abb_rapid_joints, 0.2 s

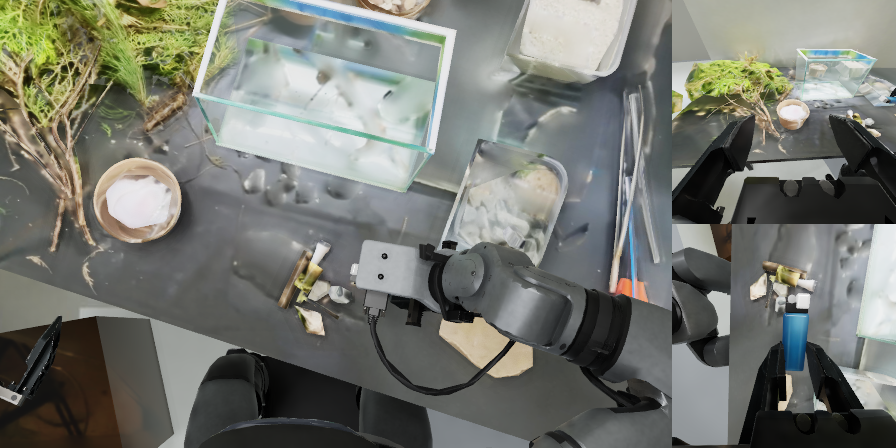R joints -63 -72 54 -41 62 65 23, 194 -98 91, 3 36 -93, 98 -17 -4, 22. L joints 17 19 76 -39 -23 47 -81, 160 281 178, 89 -37 -26, -37 -93 6, 80. Camera 146 5 850, 15 -4 -99, 1 -100 5
T_ROB_R: MoveAbsJ [-62.6,-72.0,54.2,-40.9,62.0,65.0,23.5], vmax, fine, tool0;
T_ROB_R: g_MoveTo 22.2;
T_ROB_L: MoveAbsJ [16.9,19.3,76.0,-39.4,-22.6,47.3,-80.8], vmax, fine, tool0;
T_ROB_L: g_MoveTo 79.8;

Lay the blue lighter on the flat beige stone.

T_ROB_R: MoveAbsJ [-61.4,-74.0,56.1,-39.4,56.6,59.8,26.8], vmax, fine, tool0;
T_ROB_R: g_MoveTo 15.5;
